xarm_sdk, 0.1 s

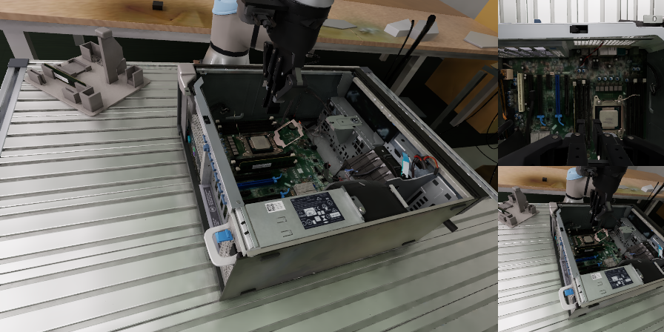R 389 -48 192, 0 1 -100, -100 5 0, 13. Camera 747 -278 470, -58 36 -73, 32 93 20
arm.set_servo_cartesian([389.3, -48.4, 191.8, 179.9, 0.8, -92.9])
arm.set_gripper_position(130)

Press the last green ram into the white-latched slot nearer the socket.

arm.set_servo_cartesian([319.8, -123.3, 216.8, 180.0, 0.7, -101.3])
arm.set_gripper_position(152)
